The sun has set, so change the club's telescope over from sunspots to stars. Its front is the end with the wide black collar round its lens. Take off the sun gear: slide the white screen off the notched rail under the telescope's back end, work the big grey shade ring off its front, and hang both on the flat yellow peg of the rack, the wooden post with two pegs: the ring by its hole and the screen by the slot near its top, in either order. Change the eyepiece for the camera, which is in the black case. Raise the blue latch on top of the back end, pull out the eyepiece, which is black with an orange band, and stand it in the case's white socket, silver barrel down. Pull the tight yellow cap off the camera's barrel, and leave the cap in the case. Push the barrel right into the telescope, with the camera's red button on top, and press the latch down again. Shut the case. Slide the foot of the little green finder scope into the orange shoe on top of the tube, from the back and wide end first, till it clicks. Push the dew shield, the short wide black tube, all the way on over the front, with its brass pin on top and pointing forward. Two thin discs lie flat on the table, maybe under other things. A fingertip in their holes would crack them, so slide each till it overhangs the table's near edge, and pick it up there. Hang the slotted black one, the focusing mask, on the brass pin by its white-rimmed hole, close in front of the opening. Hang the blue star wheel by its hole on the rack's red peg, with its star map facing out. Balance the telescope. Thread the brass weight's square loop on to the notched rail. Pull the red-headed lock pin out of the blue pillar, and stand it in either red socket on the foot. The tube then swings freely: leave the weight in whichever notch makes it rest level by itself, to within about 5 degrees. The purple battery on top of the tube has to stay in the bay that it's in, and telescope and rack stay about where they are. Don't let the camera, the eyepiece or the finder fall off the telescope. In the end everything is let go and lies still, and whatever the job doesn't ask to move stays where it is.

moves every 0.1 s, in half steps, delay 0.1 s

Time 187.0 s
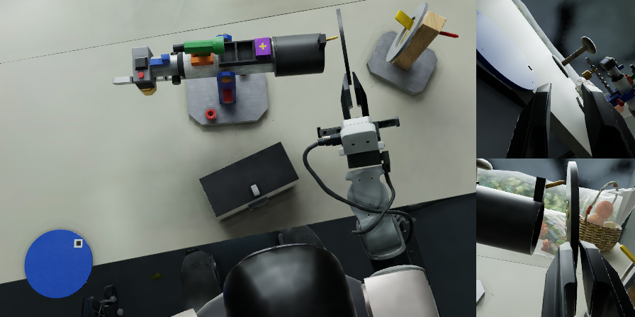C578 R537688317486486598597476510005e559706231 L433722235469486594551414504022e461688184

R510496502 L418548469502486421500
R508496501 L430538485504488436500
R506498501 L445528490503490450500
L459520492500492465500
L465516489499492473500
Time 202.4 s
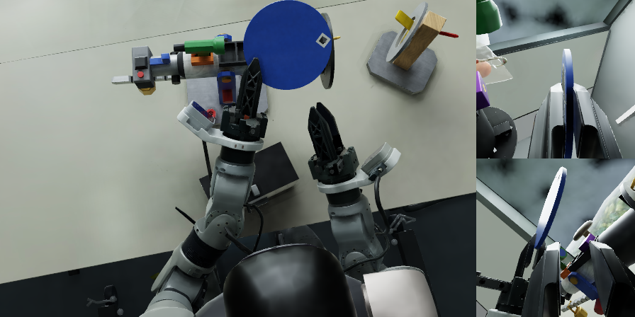C578 R521674301469459586534579551022e553705220 L503663315519454587500412453005e472708241

R481468494502476545500
R482478501495478540500
R484492507488480530500e506506521
R488502510486484520500e510504520
R492504511487488516500
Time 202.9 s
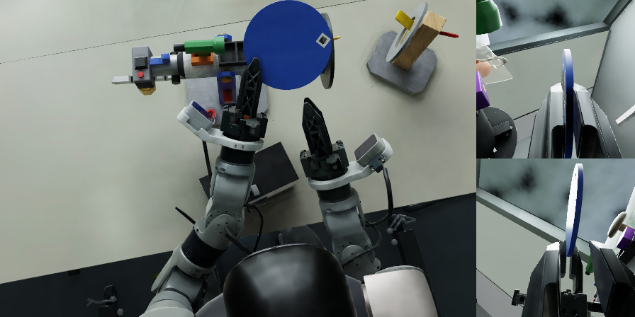C578 R518670301467453582504586551022e551707224 L503663315519454587500412453005e472708241

R497504507490494508500
R497502504495498503500
hold
hold
hold
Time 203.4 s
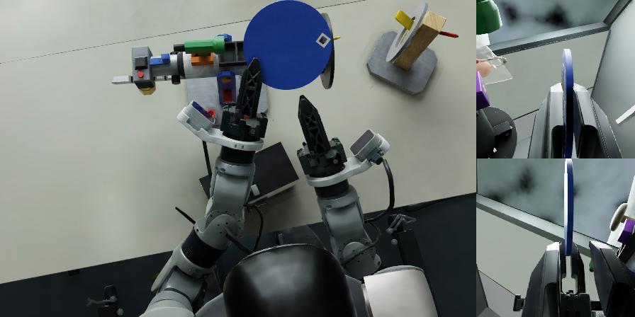C578 R517670302467455583499588547022e552707226 L503663315519454587500412453005e472708241

hold
R498494512
R494488519
R494490523
R499498518
R499500516
R499498516
